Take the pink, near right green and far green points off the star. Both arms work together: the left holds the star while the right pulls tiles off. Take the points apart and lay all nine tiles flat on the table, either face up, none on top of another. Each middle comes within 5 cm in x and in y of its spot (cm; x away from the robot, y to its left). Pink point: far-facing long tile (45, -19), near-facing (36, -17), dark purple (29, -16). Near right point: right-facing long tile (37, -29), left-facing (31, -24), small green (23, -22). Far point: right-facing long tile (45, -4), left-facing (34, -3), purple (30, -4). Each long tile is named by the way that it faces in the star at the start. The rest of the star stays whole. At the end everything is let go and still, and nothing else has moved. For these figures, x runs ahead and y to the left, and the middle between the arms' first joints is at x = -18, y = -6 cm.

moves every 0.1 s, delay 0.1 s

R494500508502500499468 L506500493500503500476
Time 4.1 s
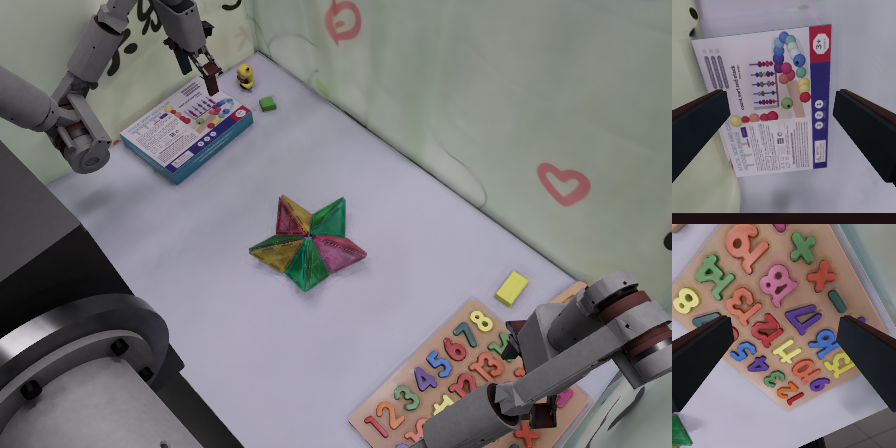C557 R557704306498600501505501400078e511688273 L429700457503600500570498428078e379680418

R488499517504500498468 L511500484500507499476
R474499532508501497476 L522499469499514498483
R463498544511501496494 L531499456499520497500
R454498548512500496500 L534498449500522497500
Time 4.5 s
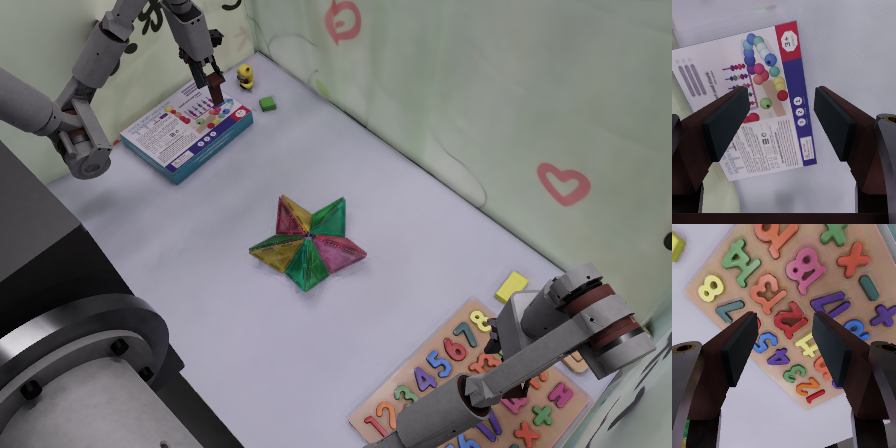C557 R550704316501600509504509400045e502689276 L436699449505600500558497419053e381681415

R452498547512501496500 L534498446500523497500
R447499545512500496500e450506490 L531498444500523497500
R445498541512500496500e455507478 L528499443500522497500e515505477
R443499535512500496500 L526499441501522496500e513505477
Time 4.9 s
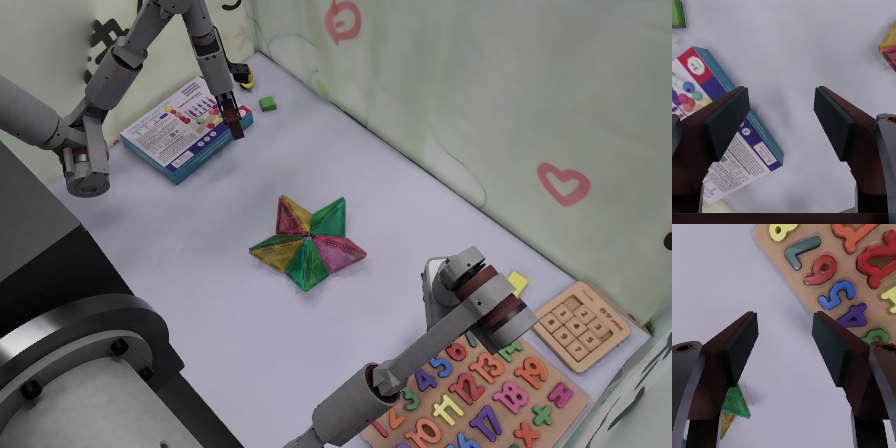C557 R529703336508596527504527404045e479690276 L450698426509600498528495404053e387682408

R441499534512501496500 L523498438501522496500
R440499530511500496500e463504462 L519498438501521497500
R441499526511500497500e479507457 L517498438501520497500
R459500517508499497500 L515499438501520497500
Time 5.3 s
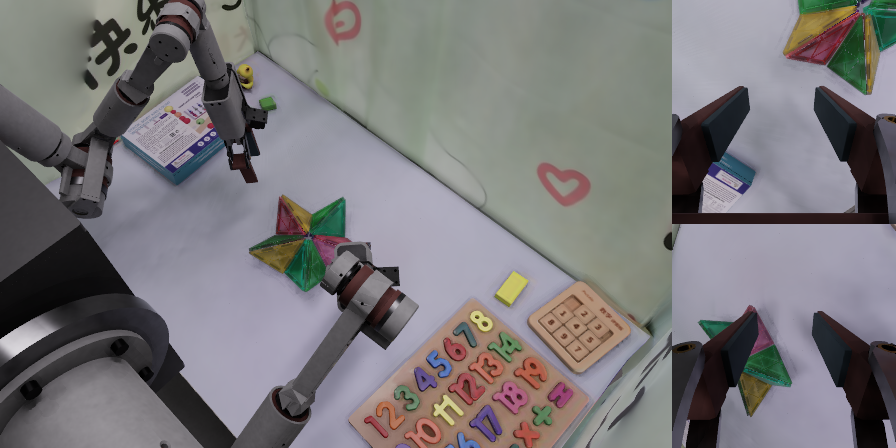C557 R504702351514589544505544410045e460692264 L460698400514599496497497400053e392684399

R473499511505499498500 L514499438502520497500e509499491
R487499504e514506491 L511504450501516497500e504500496
R496499501e527508497 L508510463501512498500
R503499501 L505510479501506499500
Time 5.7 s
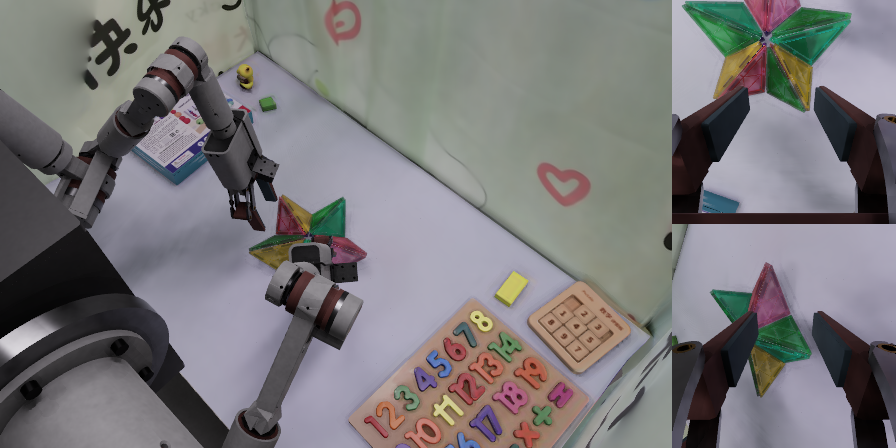C557 R494703354515586549506549413045e459693255 L466698377518598494471500404053e395684395

R501498501 L502510491
R500498501e512503501 L500506497
R500498501e512503500 L499502499
hold
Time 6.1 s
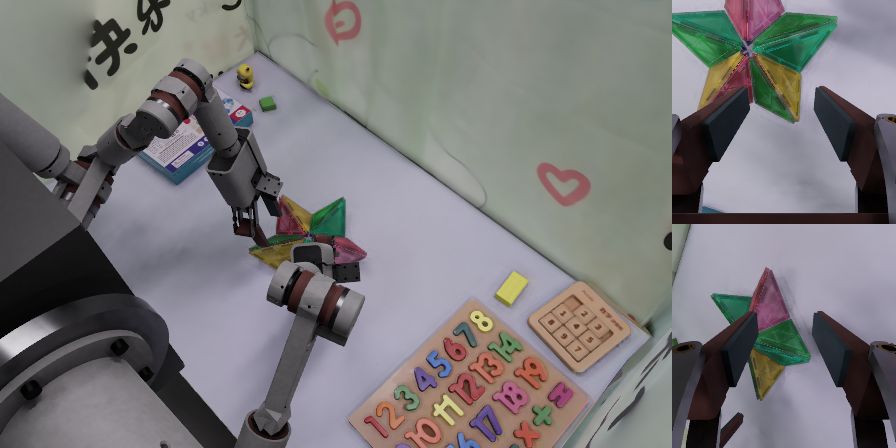C557 R494703354516586549506549413045e463695255 L467701373519598494469500405053e395685394

hold
hold
hold
hold
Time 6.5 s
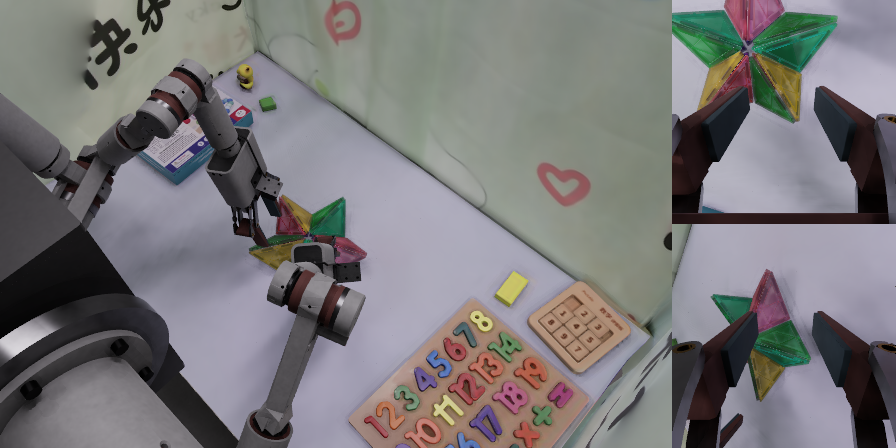C557 R495703354516585549506549413045e464695255 L467701373519598494468500405053e394685394

hold
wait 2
R502503504502501499500 L503502503500501500500
R504505508504501499500 L505504507
R508511515507500497500e513505479 L509509515500501500500
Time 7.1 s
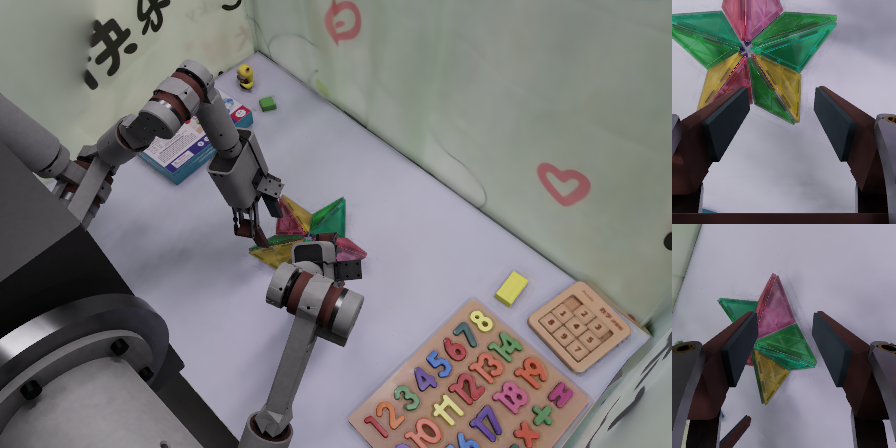C557 R495702356517584552506552415045e465695253 L468702373518598494467500406053e394685394

R512516522510501496500e515506470 L514513520499502500500
R511518519508501496500 L512514519
R509519514506501497500 L510514515
R505514508503500499500 L506511508
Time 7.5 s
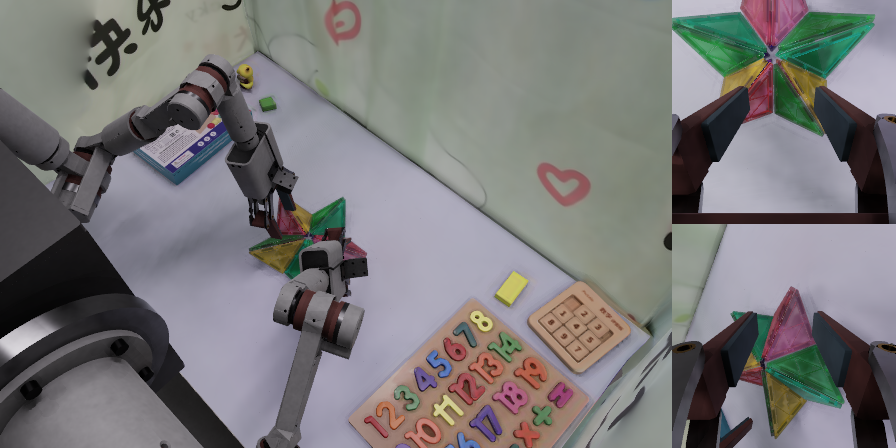C557 R500708365522575562508562422045e469697244 L473708380518598492465499406053e393684398

R503509503 L502507503
R501504501 L501503501
hold
hold
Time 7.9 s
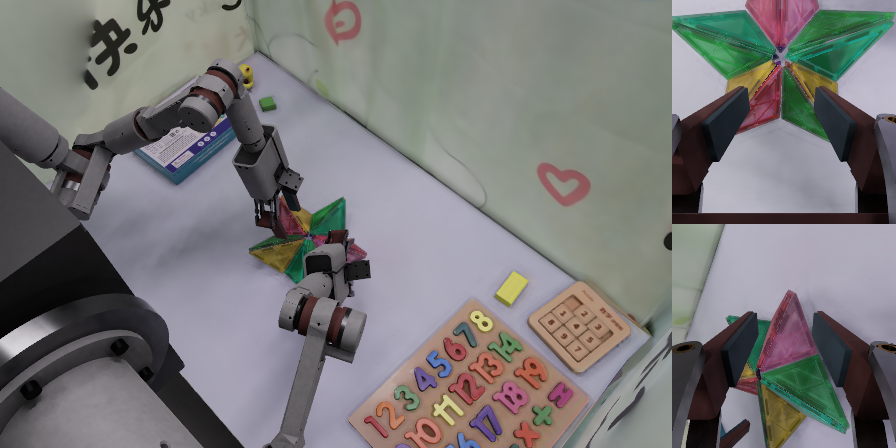C557 R501712366523574563508563423045e470697241 L474710382518598492465499406053e392684399

hold
R500504501501500500490 L500503500
R501508503501500500490 L501506500
R502512503500500500493 L502510500
R502515504 L502512500499501500500
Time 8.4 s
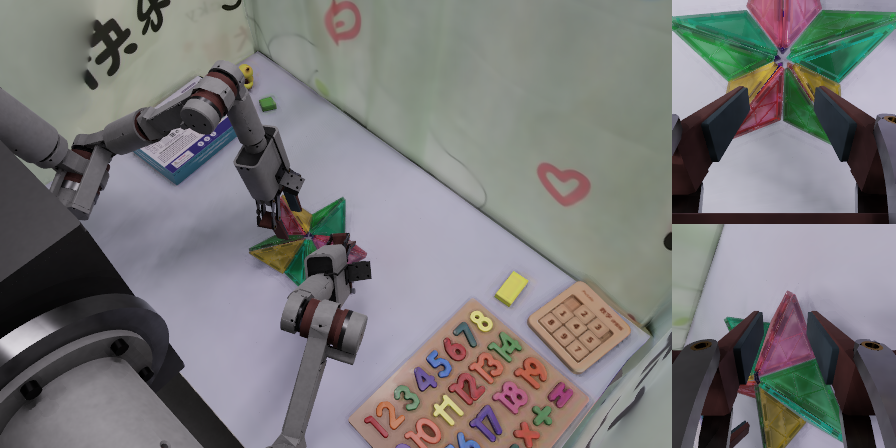C557 R501714367523573564508564424036e470697240 L475712382518598493465499406053e391684400

R502512503 L501510499
R502508502 L501508500
R501505502 L500505500
R500504501 L500503500
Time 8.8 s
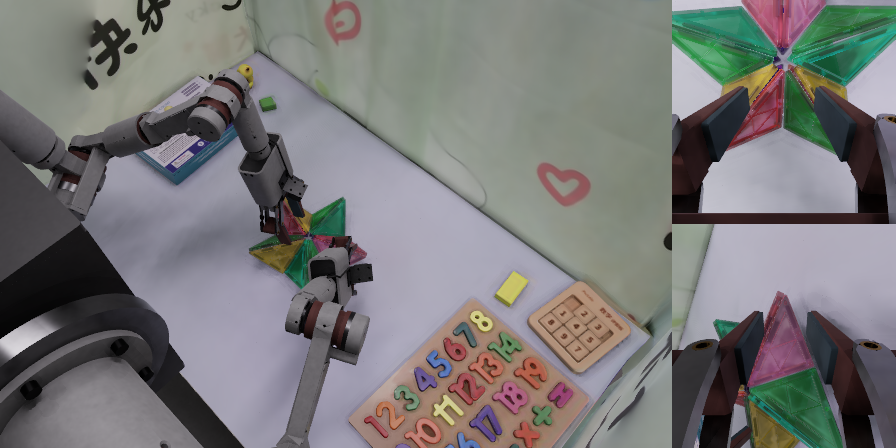C557 R502718369523573564508564424036e471697239 L475715382518598492465499406053e390685400

hold
Le501501495
Le501501495
hold
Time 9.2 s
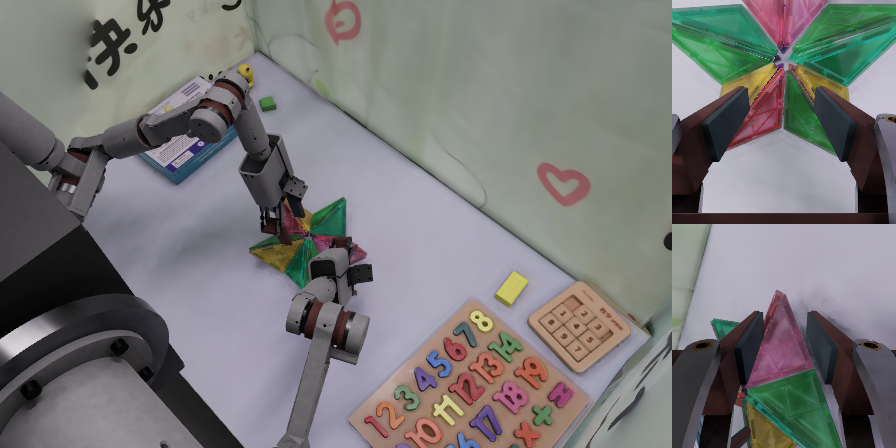C557 R502719369523573564508564424036e471697239 L476716382519598492465499407053e389686399

hold
hold
R500499500501500501474
R500500500500499500474
